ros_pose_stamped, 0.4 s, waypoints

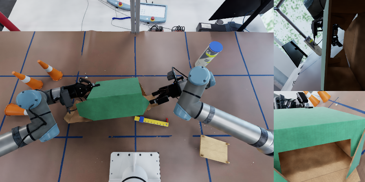R 402 -97 104, -15 85 -50, 70 -27 -66, 88. L 470 199 138, 32 -93 -18, -71 -11 -69, 4. Camera 188 -8 796, 35 -1 -94, -2 -100 1
right_pose: {position: {x: 0.4021, y: -0.0972, z: 0.1035}, orientation: {x: -0.785, y: -0.368, z: -0.129, w: 0.481}}
right_gripper: {position: 0.0876}
left_pose: {position: {x: 0.4699, y: 0.1986, z: 0.1376}, orientation: {x: 0.406, y: -0.652, z: 0.624, w: 0.146}}
left_gripper: {position: 0.0040}

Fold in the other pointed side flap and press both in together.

right_pose: {position: {x: 0.4068, y: -0.0733, z: 0.1028}, orientation: {x: -0.716, y: -0.419, z: -0.104, w: 0.548}}
left_pose: {position: {x: 0.4699, y: 0.1985, z: 0.1377}, orientation: {x: 0.406, y: -0.652, z: 0.624, w: 0.146}}
left_gripper: {position: 0.0000}
